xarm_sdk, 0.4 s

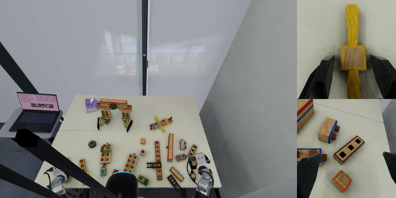R 279 -402 103, 88 -2 -48, 10 -97 23, 82. L 242 419 13, 67 19 -72, 28 -96 1, 49. Camera -62 -68 1000, 68 -4 -73, -3 -100 2
right.set_servo_cartesian([279.1, -401.7, 102.5, 154.0, -58.0, 28.5])
right.set_gripper_position(850)
left.set_servo_cartesian([241.9, 419.5, 13.4, 179.1, -43.9, 16.9])
left.set_gripper_position(506)

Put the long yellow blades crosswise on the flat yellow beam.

left.set_servo_cartesian([242.6, 419.8, 11.7, 179.3, -44.1, 16.8])
left.set_gripper_position(0)
